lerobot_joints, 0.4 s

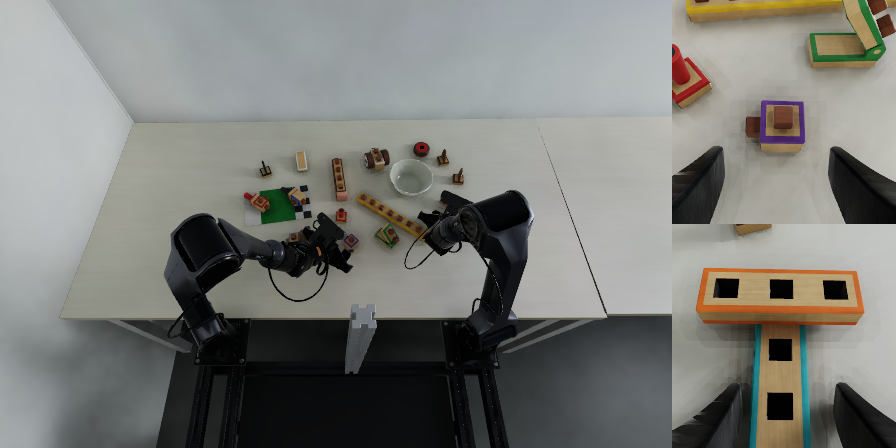R joints 24 113 -31 64 -38 -17, 345 -304 16, 60 -36 -71, -50 -87 2, 53. L joints -54 102 -32 -18 -21 10, 249 15 53, 49 -49 -72, -70 -71 0, 62. Camera -170 16 934, 48 1 -88, 2 -100 0
{"right_j1.pos": 24.2, "right_j2.pos": 112.8, "right_j3.pos": -30.6, "right_j4.pos": 64.1, "right_j5.pos": -37.6, "right_j6.pos": -17.4, "right_grip.pos": 53, "left_j1.pos": -54.5, "left_j2.pos": 102.2, "left_j3.pos": -31.7, "left_j4.pos": -17.5, "left_j5.pos": -21.1, "left_j6.pos": 9.5, "left_grip.pos": 62}

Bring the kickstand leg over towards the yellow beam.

{"right_j1.pos": 24.1, "right_j2.pos": 112.9, "right_j3.pos": -31.3, "right_j4.pos": 63.4, "right_j5.pos": -37.9, "right_j6.pos": -16.5, "right_grip.pos": 54, "left_j1.pos": -54.5, "left_j2.pos": 102.2, "left_j3.pos": -31.7, "left_j4.pos": -17.5, "left_j5.pos": -21.1, "left_j6.pos": 9.5, "left_grip.pos": 63}
